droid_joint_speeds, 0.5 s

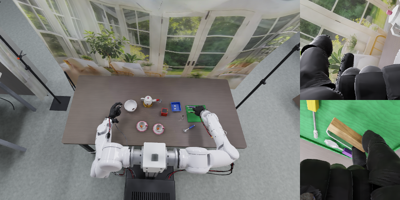R joints -74 -32 52 -75 -46 -14 7, 490 -392 48, 0 39 -92, -100 8 3, 8, tips 18 -132 190, 17 -155 186, -3 -123 118, 10 -123 107, 24 -121 99. L joints 102 -67 -94 -82 -45 -6 -27, 472 270 191, 47 -62 63, 77 -7 -64, 28, tips -22 121 197, -21 158 195, -28 122 116, -12 121 111, 6 120 103. Camera -155 36 1408, 49 -1 -87, 2 -100 2

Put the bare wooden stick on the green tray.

[0.01, -0.02, -0.04, 0.11, -0.11, -0.03, -0.13, 1.00, 0.000, 0.000, 0.000, 0.000, 0.000, 0.000, 0.000, 0.000, 0.000, 0.000, 0.000, 0.000, 0.000, 0.000, 0.000, 0.00, 0.00, 0.00, 0.00, 0.00, 0.00, 0.00, 0.67, 0.000, 0.000, 0.000, 0.000, 0.000, 0.000, 0.000, 0.000, 0.000, 0.000, 0.000, 0.000, 0.000, 0.000, 0.000]
